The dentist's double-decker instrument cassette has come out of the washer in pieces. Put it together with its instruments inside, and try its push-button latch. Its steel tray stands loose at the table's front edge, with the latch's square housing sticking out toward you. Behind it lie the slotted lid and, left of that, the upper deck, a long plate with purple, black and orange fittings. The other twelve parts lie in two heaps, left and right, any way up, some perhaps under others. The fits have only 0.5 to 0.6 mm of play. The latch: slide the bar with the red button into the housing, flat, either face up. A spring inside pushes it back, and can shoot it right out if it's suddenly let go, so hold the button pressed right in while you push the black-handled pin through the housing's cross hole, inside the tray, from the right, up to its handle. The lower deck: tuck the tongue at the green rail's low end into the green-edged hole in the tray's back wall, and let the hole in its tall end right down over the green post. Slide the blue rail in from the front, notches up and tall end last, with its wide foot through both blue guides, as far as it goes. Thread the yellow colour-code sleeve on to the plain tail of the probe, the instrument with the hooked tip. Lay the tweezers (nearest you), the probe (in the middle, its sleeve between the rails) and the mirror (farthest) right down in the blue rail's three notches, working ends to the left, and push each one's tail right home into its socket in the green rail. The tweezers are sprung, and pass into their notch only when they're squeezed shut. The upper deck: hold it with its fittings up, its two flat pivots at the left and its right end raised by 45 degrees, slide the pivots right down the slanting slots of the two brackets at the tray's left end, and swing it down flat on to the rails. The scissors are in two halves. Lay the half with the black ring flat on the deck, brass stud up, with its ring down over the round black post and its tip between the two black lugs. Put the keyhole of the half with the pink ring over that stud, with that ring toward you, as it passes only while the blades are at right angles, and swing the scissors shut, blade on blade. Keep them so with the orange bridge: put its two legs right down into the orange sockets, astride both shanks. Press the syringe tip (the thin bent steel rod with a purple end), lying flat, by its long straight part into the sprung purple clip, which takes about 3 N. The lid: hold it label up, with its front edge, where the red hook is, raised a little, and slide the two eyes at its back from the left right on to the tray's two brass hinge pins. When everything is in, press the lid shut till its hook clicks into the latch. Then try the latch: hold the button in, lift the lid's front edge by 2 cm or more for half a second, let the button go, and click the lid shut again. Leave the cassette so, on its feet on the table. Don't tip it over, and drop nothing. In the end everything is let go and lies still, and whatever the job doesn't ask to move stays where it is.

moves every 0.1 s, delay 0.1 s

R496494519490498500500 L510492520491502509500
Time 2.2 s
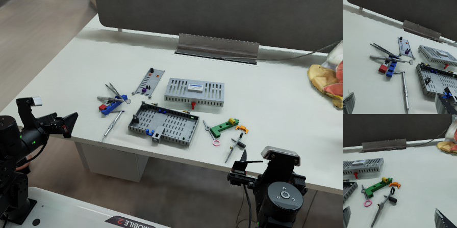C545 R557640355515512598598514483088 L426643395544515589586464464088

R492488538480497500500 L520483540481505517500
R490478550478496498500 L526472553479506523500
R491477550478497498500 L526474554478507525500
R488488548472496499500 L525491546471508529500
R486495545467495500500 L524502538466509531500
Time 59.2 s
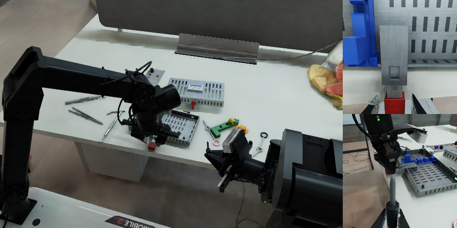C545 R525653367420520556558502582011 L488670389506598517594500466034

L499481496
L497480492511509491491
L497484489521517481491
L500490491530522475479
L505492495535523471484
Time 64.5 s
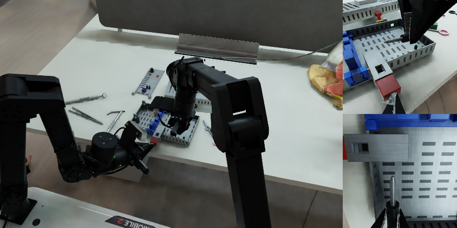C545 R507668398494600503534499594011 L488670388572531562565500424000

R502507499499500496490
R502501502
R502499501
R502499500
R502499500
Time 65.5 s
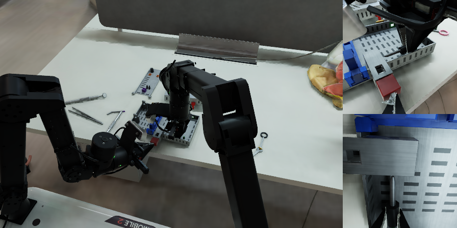C545 R507671398500600501531499595011 L488670388572531562565500424000

R497500501
R496500501
R496501501
R497501501
R497502501
R496501501
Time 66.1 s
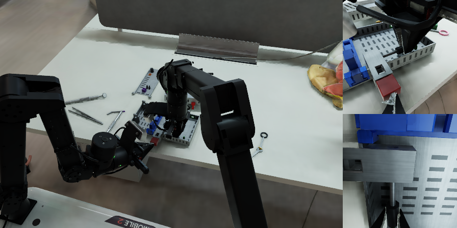C545 R506671399501600501531499595011 L488670388572531562565500424000

R496501501
R495501501
R494500502
R493500502
R493500502
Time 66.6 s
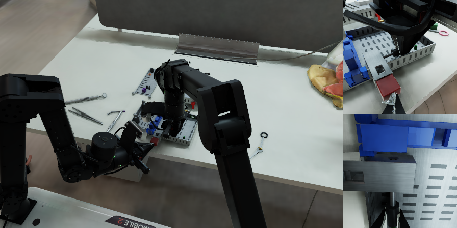C545 R504671399501600501531499595011 L488670388572531562565500424000

R493500502
R493500502
R493500502
R493500502
R494500502
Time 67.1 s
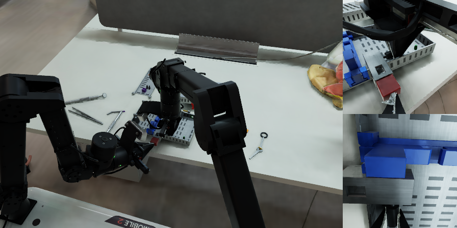C545 R501671400501600501531499595011 L488670388572531562565500424000

R494500502
R496500501
R498500501
hold
hold
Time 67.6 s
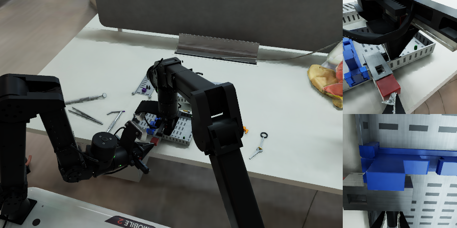C545 R500671401501600501531499595011 L488670388572531562565500424000

R499500500500500501514
R499500500500500501507
R499500500500500501505
hold
hold
hold
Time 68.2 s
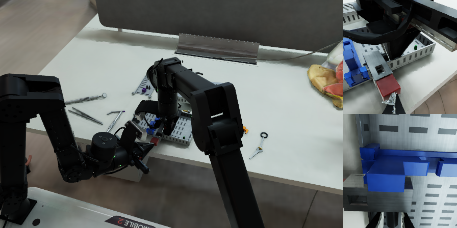C545 R499671401501600501532499595019 L488670388572531562565500424000

R500490500 L499500498
R500479500 L498500496
R512474502501504501500 L497500494
R524475502500508501500 L497500493
R525480503500508501500 L498501494
R529488504501509501500 L496500490
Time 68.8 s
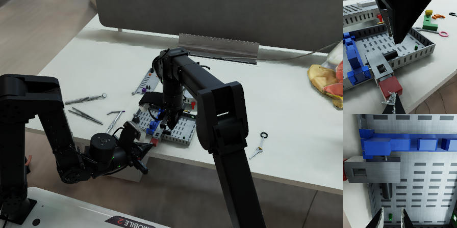C545 R504663402499600501537499593019 L487669388572530563566501425000

R531494504501510501500 L495499485
R536496507501512502500 L495498481
R526496507502509501500 L496502484
R525496506502509501500 L497505490498502502500
R528496506502510501500 L499507493498502502500
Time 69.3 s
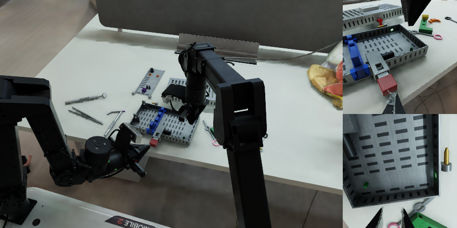C545 R519661404498600502551499586019 L485666384572528564567500425000

R537496508502513502500 L500506494498502502500
R528496506502510501500 L500506494499503502500
R525496506502509501500 L500507494499503503500
R527496506502509502500 L501505494499503502500
R536496508503512502500 L501504496
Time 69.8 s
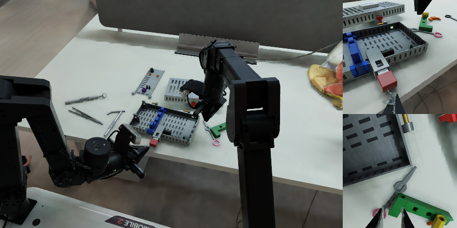C545 R532660407497600505564499577019 L485667383572529563566500425000

R529496507503509500500 L500502498
R521496505502507500500 L500502499
R516496504502506500500
R519496504501507501500
R517497504501506500500
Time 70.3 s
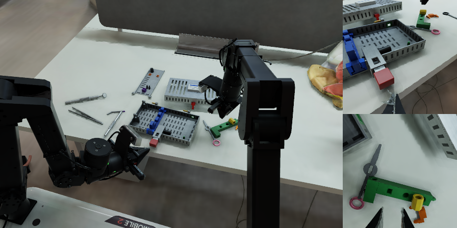C545 R544659409496600508574497567019 L485668382572530562565500424000

R512499503501504500500
R508502501500503500500
R508502502
R508501502500503501500
R508501502500503501500
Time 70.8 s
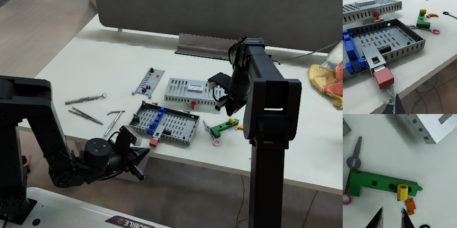C545 R550658411497599510578497563019 L485668382572530562565500424000

R507501502500503500500
R505501501
R502501500
hold
hold
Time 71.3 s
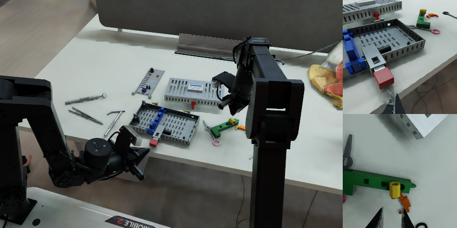C545 R552658411496599510580497560019 L485668382572530562565500424000

hold
R501510500499500501509
R500517501500499501509
R499520502500498501506
R499514503
R499510504
R498509503
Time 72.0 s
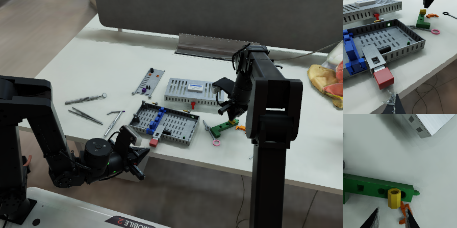C545 R552664411496599509580498561027 L485668382572530562565500424000

R498510502
R498510501
R498507502
R498507502
R498508501
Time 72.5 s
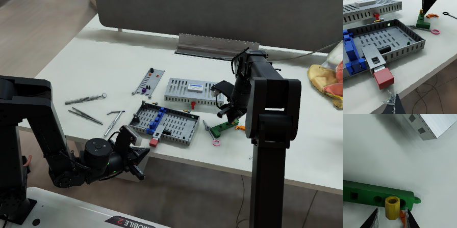C545 R552668412496599510580498561027 L485668382572530562565500424000

R498506501
R498503501
R498501501
R498501501
R498501501500499501473
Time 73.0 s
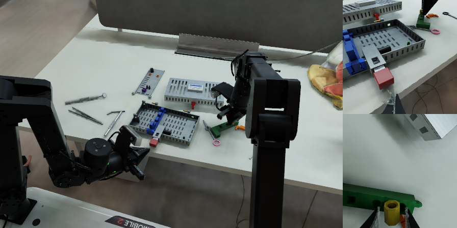C545 R552669412496599509580498561027 L485668382572530562565500424000

R498501501500499501473
R499500500500499501485
R499500500500500501487
R500500500500500500487
R500500500500500500487
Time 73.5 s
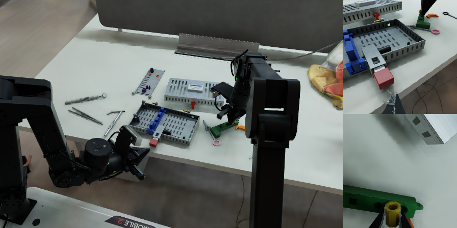C545 R552669412494599510579498561014 L485668382572530562565500424000

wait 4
R501493500
R500485500
R500477492500498500490
R499472483500496501490
R497484472501493502490
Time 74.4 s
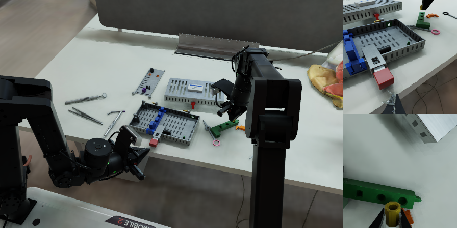C545 R552665411494599509578499562014 L485668382572530562565500424000

R496499469502490503490
R497509472502490503490
R497507480503491502490
R498507491503495501490
R499509499503498501490
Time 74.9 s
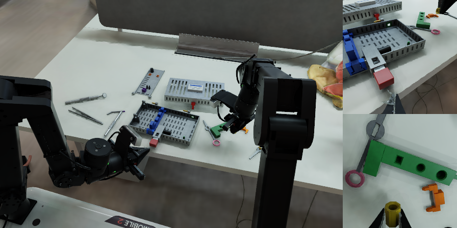C545 R550666397490599508570501572014 L485668382572530562565500424000

R499510502
R499508501
R500507501
R500505500
R500506501
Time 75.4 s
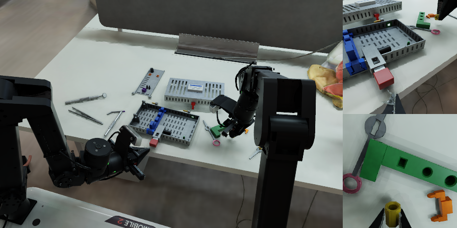C545 R550670397489599510569500572014 L485668382572530562565500424000

R499508500
R499507500
R500504500
R500503500
R500503500
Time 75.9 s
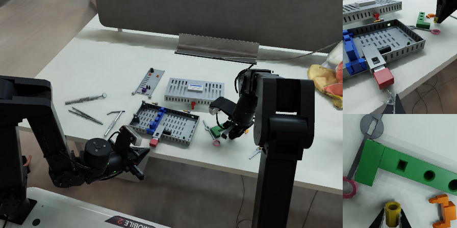C545 R550672398489599511569500572014 L485668382572530562565500424000

R500502500
R499501500500500500514
R499500500500499500513
R500501500500500500510
hold
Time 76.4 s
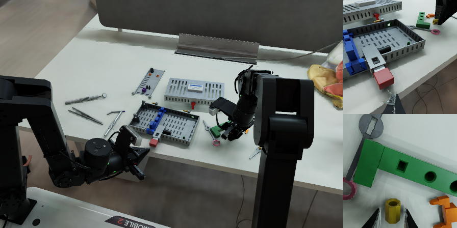C545 R550672398489599511569500572025 L485668382572530562565500424000

hold
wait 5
R501489499
R502479498
R500471502500487498500
R498469506501474496500
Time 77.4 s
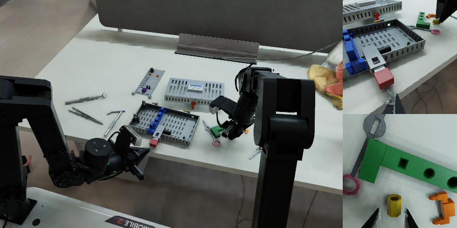C545 R550669398489599510567500574025 L485668382572530562565500424000

R494481510500460493500
R491495511498451491500
R490501513497447490505
R491500514498446491505
R492499514497446491500
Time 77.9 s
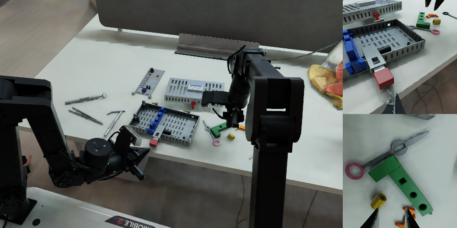C545 R547663405494600505509495600028 L485668382572530562565500424000

R492499514496446492500
R495499506497465494500
R500499498498484497500
R503497497499496498500
R503497498
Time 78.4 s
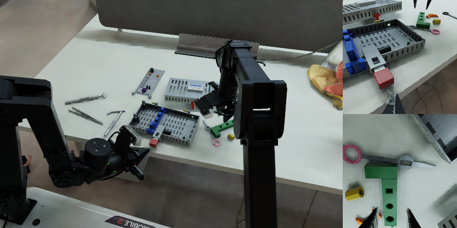C545 R543663410499600501455499589029 L485668382572530562565500424000

R503497498
R502498498
R501498499
R501498499
R501498499
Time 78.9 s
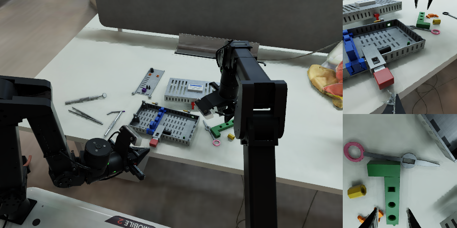C545 R544663410500600500455500589029 L485668382572530562565500424000

R500498500
hold
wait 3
R500508500
R501515499
R501518500500500501500
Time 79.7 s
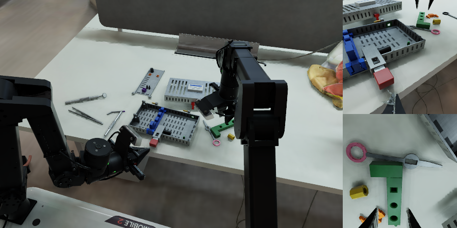C545 R544664409500600499455501589029 L485668382572530562565500424000

R501513501
R500510502
R499510502
R499510502
R498510501
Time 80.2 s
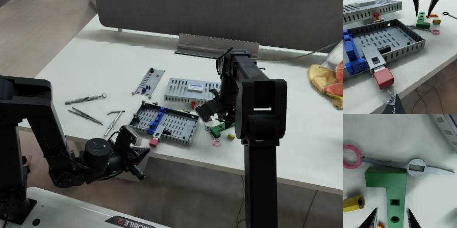C545 R545670409500600500455501589029 L485668382572530562565500424000

R498509501
R498509501
R498510501
R498508500
R498506500
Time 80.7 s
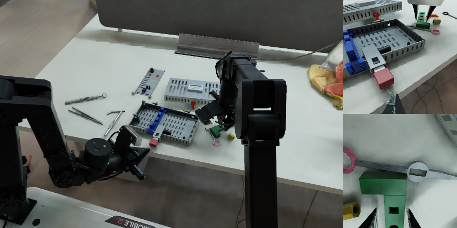C545 R545672409500600500455500589029 L485668382572530562565500424000

R498505500
R498504500
R498504500500499501470
R498504500500499501470
R498503500500500501482
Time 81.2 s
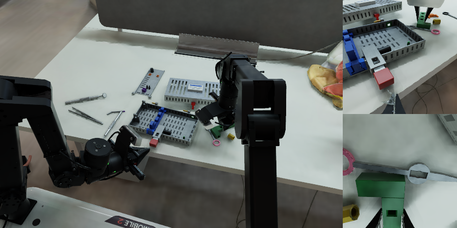C545 R545673409500600500455500589019 L485668382572530562565500424000

R498503500500500501482
R499502500500500501482
R498502500
R498502500
R499502500
R499502501
R499502500
R499502500
R499502501
hold
hold
R499502500
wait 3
R499492501 L505486502512503514514
R499483501 L510473504523506527509
R490467497499504506490 L511469504530509537511
R485453494499509510490 L507478504530510543500
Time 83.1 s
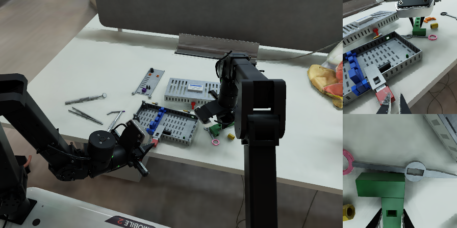C545 R543671410496600501455498589019 L489659383570531564559524423010

R472454491497519523490 L507479504530511544510
R463458489494526534490 L507476504530511543508
R459462490490529540490 L507475504529512543511
R460462491487528541490 L507473505528513542508
R456459491483525540490 L508473505527514543511
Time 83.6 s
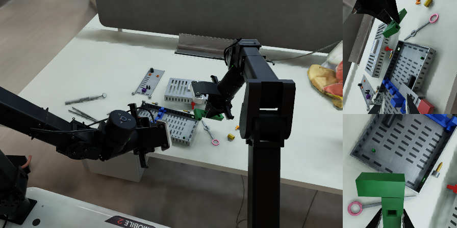C545 R527656407452588500488493599019 L494646386560541569511581442025

R450455492482522540490 L508473504527515543508
R467466494488513525490 L508473504526516543505
R486479498496506510490 L507474504525516544500
R499488499 L508474506524516544500
R502490499 L509476508523516544500
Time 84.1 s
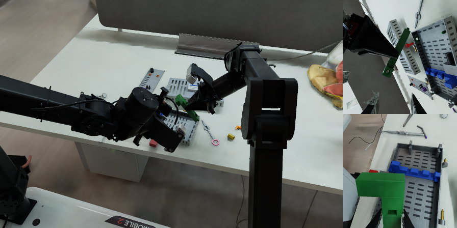C545 R512646405421561501511513599019 L500632388549547573446582483034

R502490499 L512495521515511530500
R502491499 L516513532508505515500
R502493499 L510515524503502506500
R501496499 L506502508
L504493498
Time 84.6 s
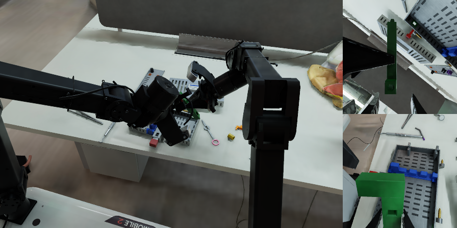C545 R513644405421561502512512599019 L505634398541551576420560503034

L502494499
L502495499
L501496499
L500497499
L500498500
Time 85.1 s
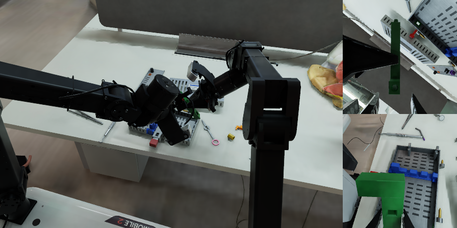C545 R513643405421561502512512599019 L505633397542550576421561504034

hold
hold
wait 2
L503504506
L505506510500499500500
L505507511
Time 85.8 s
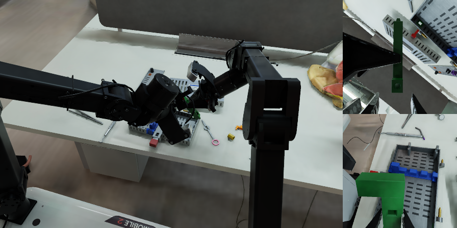C545 R513643405421562502512512599019 L506632398543549576421561504034

L504507509
L505506508
L505506507
L504506507
L504505507
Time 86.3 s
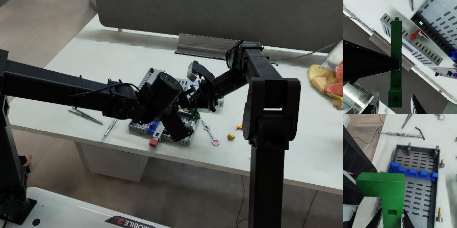C545 R513643405421562502512512599019 L508635402542550576421561503034

L504505507
L504505505
L502504503
L501503502
L501502502
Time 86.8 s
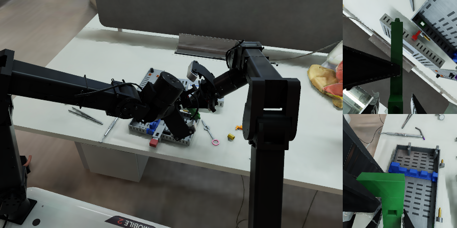C545 R513643405421562502512512599019 L509636404542549576421561504034

L501503501
L500503500499499501465
L500503500499499501465
L500502500500499500479
L500501500500500500487
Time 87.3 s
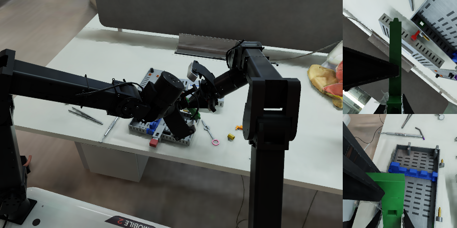C545 R513643405421562502512512599019 L509636404541550576421561503014

L500501500500500500487
L500501500500500500487
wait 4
R499500500500500501514
R499500500500500501511
R500500500500500501509
hold
hold
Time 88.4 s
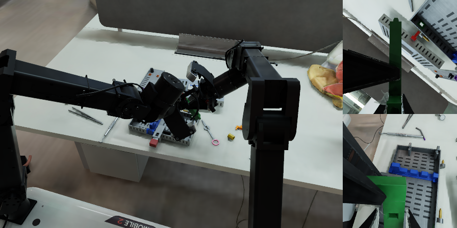C545 R513643405421562502512512599028 L509637404541550576421561503014

hold
R508494500
R516488500
R532480497500501501500
R542479493500503502500
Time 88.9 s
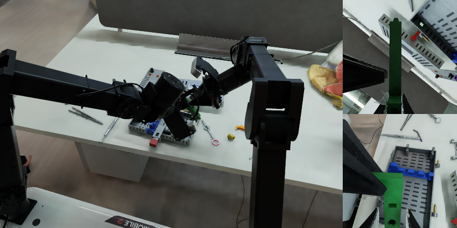C545 R517639405421561504513510599028 L509637404541550576421561503014

R545499477504515510500 L501506497488491488490
R542520464509526517500 L502513494476482477490
R542527465517529519500 L502516493469474471490
R543525471521526519500 L501517493467471470490
R543525469520521518500 L500515494467467471490
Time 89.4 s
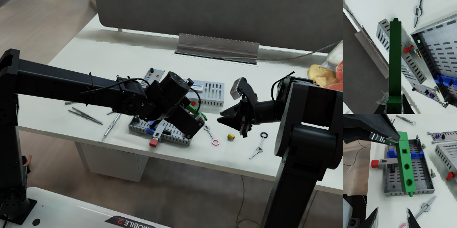C545 R538644389416542535542507591028 L510640402539559570443575468014

R543525466520517517500 L500515494468465472490
R526514480514509510500 L499515494469463474490
R509504494507503503500 L499515493469462475490
R500499501503499499500 L498514493470460477490
L498514493471458479490
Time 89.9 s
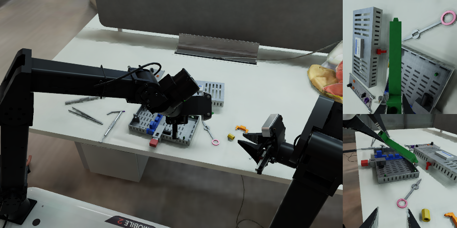C545 R550652379420518558558500581028 L511646400531575558506559420014

L498515493473456481490
R500502500 L497515493474455483490
L497514493476454485490
L497513494477452486490
L497520493481457489490
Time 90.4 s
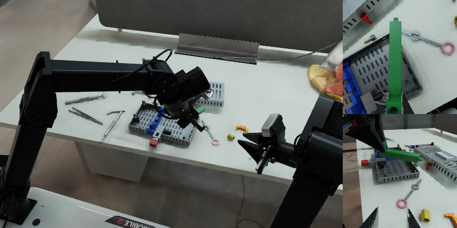C545 R550652379420518557558499581028 L512651398520588543572516433014

L496527492484462492490
L497529495490478497490
L498526500495490499490
L499515503
L499507502
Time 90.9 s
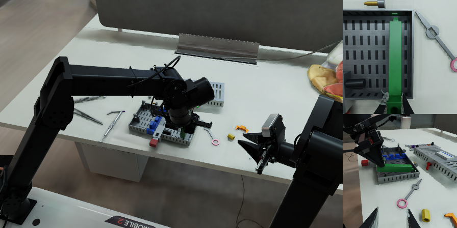C545 R550652379420518557558500581028 L511662396513593534594500466014

hold
L498501500
hold
hold
hold
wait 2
